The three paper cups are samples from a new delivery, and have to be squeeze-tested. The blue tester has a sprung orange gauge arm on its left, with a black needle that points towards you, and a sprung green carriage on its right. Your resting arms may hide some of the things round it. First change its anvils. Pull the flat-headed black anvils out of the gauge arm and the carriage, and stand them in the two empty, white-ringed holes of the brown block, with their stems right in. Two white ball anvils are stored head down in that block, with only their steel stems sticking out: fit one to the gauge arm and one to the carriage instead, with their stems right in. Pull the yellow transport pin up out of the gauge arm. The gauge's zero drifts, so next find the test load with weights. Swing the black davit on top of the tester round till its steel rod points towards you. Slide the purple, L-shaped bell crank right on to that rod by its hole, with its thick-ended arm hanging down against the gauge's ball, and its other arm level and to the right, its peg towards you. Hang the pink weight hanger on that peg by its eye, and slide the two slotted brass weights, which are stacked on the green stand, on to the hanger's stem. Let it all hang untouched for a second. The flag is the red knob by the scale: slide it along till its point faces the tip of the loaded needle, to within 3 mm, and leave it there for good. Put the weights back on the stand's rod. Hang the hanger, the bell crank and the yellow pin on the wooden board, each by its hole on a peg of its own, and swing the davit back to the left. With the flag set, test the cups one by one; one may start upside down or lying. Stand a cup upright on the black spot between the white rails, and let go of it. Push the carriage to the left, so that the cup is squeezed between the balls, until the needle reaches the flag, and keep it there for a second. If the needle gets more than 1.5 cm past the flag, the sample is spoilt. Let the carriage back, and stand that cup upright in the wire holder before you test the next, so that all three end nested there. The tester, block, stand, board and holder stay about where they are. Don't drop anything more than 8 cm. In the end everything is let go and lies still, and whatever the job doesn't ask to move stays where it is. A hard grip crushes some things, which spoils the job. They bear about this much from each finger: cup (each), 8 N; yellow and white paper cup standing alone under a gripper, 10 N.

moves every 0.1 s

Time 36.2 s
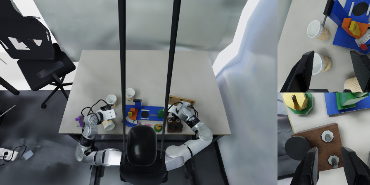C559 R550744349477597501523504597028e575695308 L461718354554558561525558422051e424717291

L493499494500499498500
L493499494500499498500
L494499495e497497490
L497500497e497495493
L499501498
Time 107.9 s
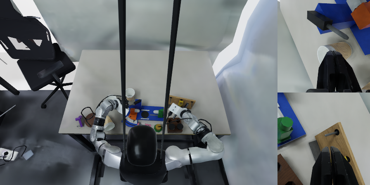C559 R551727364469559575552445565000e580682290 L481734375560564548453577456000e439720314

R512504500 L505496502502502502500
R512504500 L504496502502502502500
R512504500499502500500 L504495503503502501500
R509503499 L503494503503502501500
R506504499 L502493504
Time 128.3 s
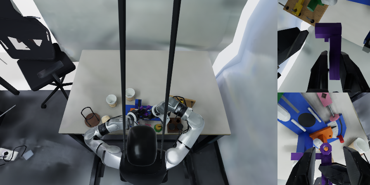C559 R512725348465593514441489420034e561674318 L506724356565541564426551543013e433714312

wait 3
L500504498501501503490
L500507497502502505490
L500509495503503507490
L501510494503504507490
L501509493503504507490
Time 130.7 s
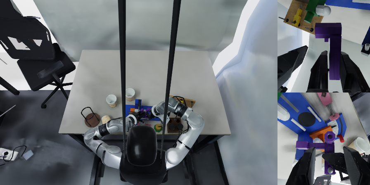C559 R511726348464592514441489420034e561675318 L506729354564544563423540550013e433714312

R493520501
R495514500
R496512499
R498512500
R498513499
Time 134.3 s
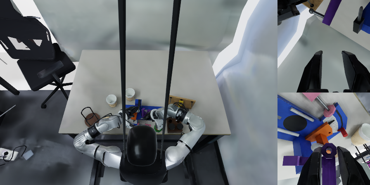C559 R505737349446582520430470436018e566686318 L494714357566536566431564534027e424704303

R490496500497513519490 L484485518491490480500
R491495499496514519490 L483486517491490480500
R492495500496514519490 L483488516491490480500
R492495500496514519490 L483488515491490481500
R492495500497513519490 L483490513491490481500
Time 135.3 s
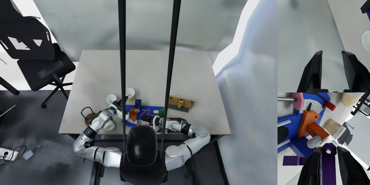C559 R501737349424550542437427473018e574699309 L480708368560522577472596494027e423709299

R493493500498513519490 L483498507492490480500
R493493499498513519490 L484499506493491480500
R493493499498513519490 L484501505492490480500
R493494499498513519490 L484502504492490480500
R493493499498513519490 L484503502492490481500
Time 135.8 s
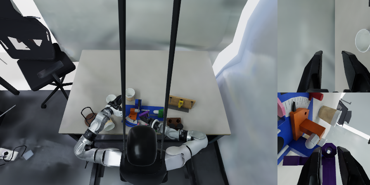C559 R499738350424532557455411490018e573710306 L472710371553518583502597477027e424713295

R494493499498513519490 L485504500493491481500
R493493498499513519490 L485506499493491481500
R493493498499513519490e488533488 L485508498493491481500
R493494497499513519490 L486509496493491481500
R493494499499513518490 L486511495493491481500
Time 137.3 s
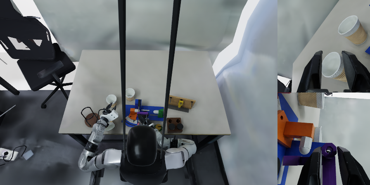C559 R495737353437509577490401503018e564728302 L458725367535517592560571463027e428725281

R499499498 L500504496499499495500
L500502497
L501500498
hold
hold
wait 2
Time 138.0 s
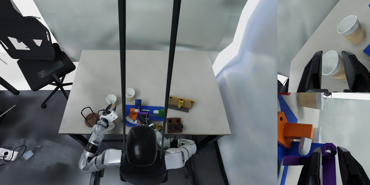C559 R494736353436509577490401503018e564728302 L457726366535517592562569463027e428725280

hold
hold
hold
R500499502500502500490
R501498505500504500490
R501499505500504500490
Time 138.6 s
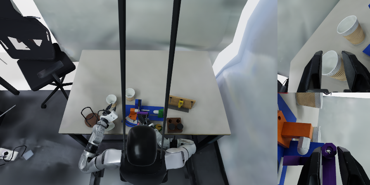C559 R494736353438508578491400503018e563728302 L458726366535517592562569463027e428725280

R501500503
R501501502
hold
R501501503
R501501505
R500501507
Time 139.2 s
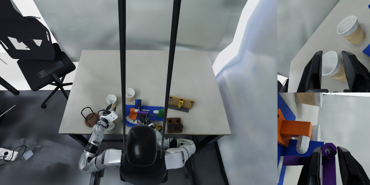C559 R495736354439508579490401503018e563728302 L458726366535517592562569463027e428725280

R501500508
R501500509
R501499510
R501500510
R501500510
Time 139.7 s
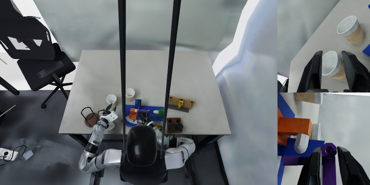C559 R495736357439508579490401503018e563727304 L458726366535517592562569463027e428725280

R501500510
R501499509
R501499510
R501499510
R501499510
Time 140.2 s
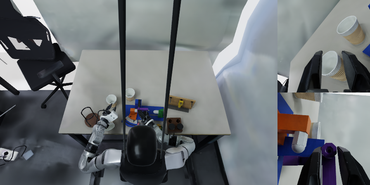C559 R495736360439509578490401503018e562727305 L458726366535517592562569463027e428725280

R501499510
R501499511
R501499510
R501499507
R501499504
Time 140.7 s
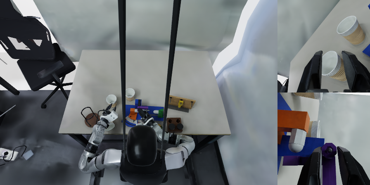C559 R495736363438508578490401503018e562726306 L458726366535517592562569463027e428725280

R501499503
R500499503
R500499503
R500499502
hold
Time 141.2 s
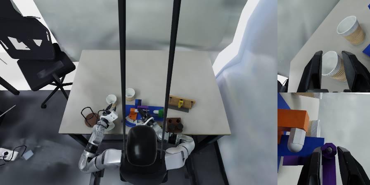C559 R495736363439509579490401503018e562726306 L458726366535517592562569463027e428725280

hold
hold
R500500500500500500514
R501500500500500500514
R500500500500500500511
hold
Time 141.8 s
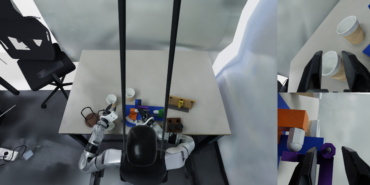C559 R495736363439508579490401503030e562726306 L458726366535517592562569463027e428725280

hold
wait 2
R506500493
R511500486
R515499480
R514497479
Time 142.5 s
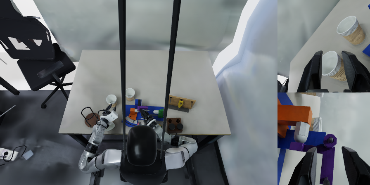C559 R500736359440510579490401504030e566725303 L458726366535517592562569463027e428725281

R521494479500505496500 L513493504495503496500
R528492480498511491500 L525486509489506491500
R521492486498509493500 L522489507490505492500
R525489493498511494500 L524498504487506493500
R531488498498514494500 L530500504485507493500
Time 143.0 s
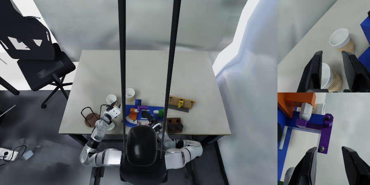C559 R510733354452518586481402509030e570722299 L467721369544523587566558451027e428725289

R527489499498513495500 L527498504488507494500
R525486505499512499500 L526504501488507495506
R527484511499513501500 L529504500488508495506
R531480515500514502500 L532500501488509495500
R531479518500514504500 L533503499487509497500
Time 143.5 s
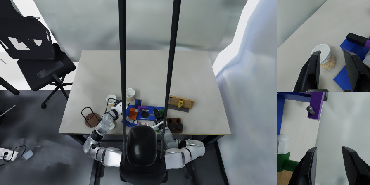C559 R522726358470520593482403515030e573720299 L481720369557532576562543435032e432723302

R531479520500514506500 L533505498487510498500
R529480520500513507500e502497499 L533504497487510498500
R530481521500513510500e502499497 L534505494487511499500
R531481522500513512500 L537504492487512500500
R526485519500511510500 L532504493489511501500
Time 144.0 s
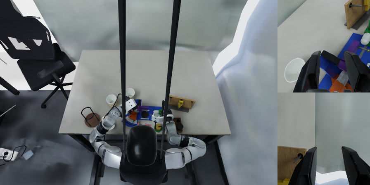C559 R535718366486517598498401517030e574718299 L497720366570542558550530419032e438721313

R527486517500511511500 L532505491489511502506
R528486517501511513500 L533505488488513503506
R525487514501510511500 L529504489490511503500
R526490511500509513500 L527506487490511505500
R528491510500509515500 L530507484489513507500
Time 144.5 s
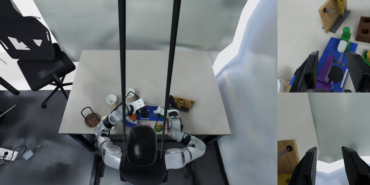C559 R545713372497515599519403515030e573719299 L511721360576552538532519407038e446717321

R523493508500508512500 L524504488492511506500
R524494505500508513500 L522508486492511508500
R527496503500508516500e496513491 L523509482491513509500
R532500498499507520500e495517484 L525511478490515512500
R533502495499506521500 L521514477490515514500
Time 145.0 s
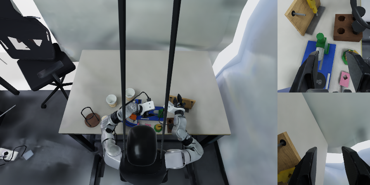C559 R555712372504516599544411512031e571724295 L522725351574566514510510401038e454710328

R532504489499504521500 L515517478492514516506
R530507486499503521500 L511518479493513518506
R529511484497501521500 L505520482494511519506
R527512483497499521500 L502521485495510520500
R518508489498498513500 L496522489497508521500
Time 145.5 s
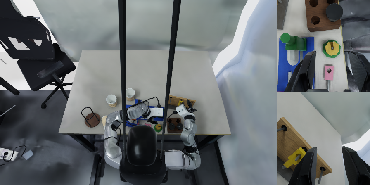C559 R567717366502520598571430513031e568730284 L526734341555584493488500401045e463703331

R509502495500499506500 L493522493499507522500
L488523497500505522500
R500503499 L485522500501504523500
R499503499 L482521504503502523500
R499503500 L480521508505501523500
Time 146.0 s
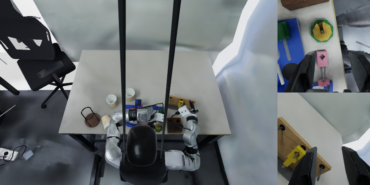C559 R569717365501518598573432512031e567731283 L521744337523597489478494403045e471697332

R499503500 L478520511506499522500
R500503500 L480518513507498520500e516489498
R499502499 L484513513507497515500
R499501500 L487510511505497511500
L490508510505497509500
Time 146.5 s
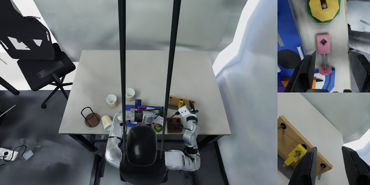C559 R569717365501519598573433513031e568731282 L513752340500600495479495402045e476695331

L492506511505497507500
L494504511505497506500
L494502513506497505500
L494503511505498505500
L494502511505498505500
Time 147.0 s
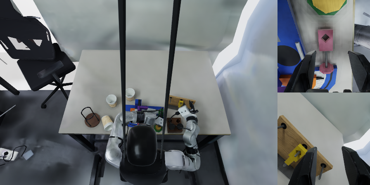C559 R569718365501520598573433513031e568731282 L511755341491600498481497402045e478696330

L495502510505498505500
L497500509504498503500
L498498509504498501500
L499497508503498500500
L500497508503498500500e502494500
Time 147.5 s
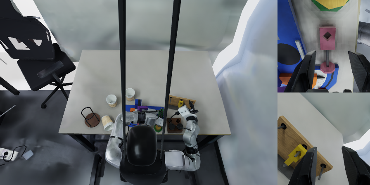C559 R569717365501519598573433513031e568731282 L510756342489599500482498402045e479696330

L500496507503499500500e503494499
L500496505
L500497504
L500497504
L501498504
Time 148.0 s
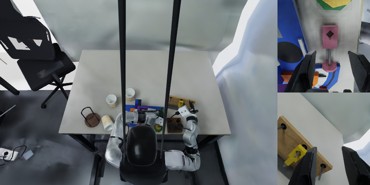C559 R569717365501519598573432513031e568731282 L510756343489599501483499402045e480695330

L500499503
hold
hold
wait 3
L500508499
L499514499500499500500
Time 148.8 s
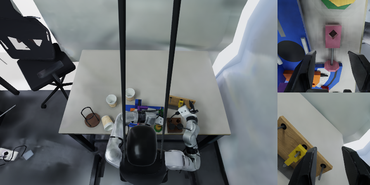C559 R569717365500519598573432513031e568731282 L510757344489599502483500401045e480695330

L499518498
L499512499
L499510501
L499510501
L499511500
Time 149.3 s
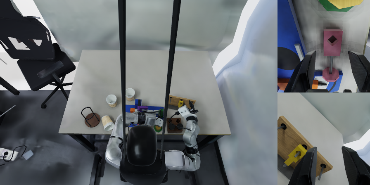C559 R569717365500519598573432513031e568731282 L509762344489599502484500401045e480699330

L500510500
L500509500
L500509500
L499505500
L500502500
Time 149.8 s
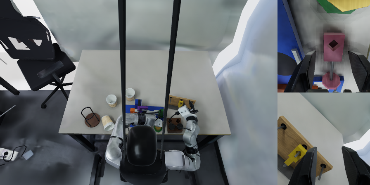C559 R569717365500519598573432513031e568731282 L509764344489599502484500401045e480701330

L500501500500500500468
L500501500500500500467
L500501500500500500479
L500501499500500500489
L500501499500500500489
L500501499500500500489
hold
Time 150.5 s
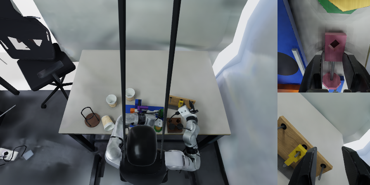C559 R569717365500519598573432513031e568731282 L509764344489599503484501401025e480701330

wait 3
L500493500
L500485500
L500478500
L500476499
L496463497502505494490
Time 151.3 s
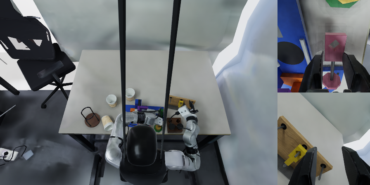C559 R569717365500519598573433513031e568731282 L508757345489599504483502401025e477696330

L492449495504510488490
L491446494506513483490
L496451492506515481490
L498459495507513480490
L501461499507512479490
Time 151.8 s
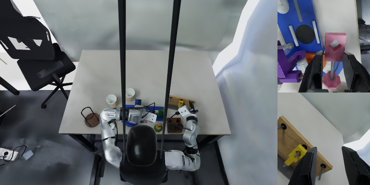C559 R569717365500519598573433513031e568731282 L503738345515598512473516405025e457686330

L504465501507509477490e461492485
L505468503506507476490
L508472505505504476490
L510473507506503476490
L510474509506500476490
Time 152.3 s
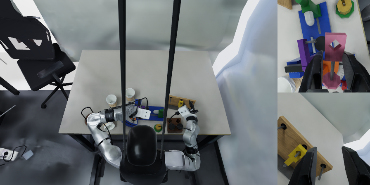C559 R569717365500519598573433513031e568731282 L504726348547586518477532408025e442687324

L509475510506498475490
L510476509506497476490
L510477509506496476490
L510478507506494476490
L509479506505492476490
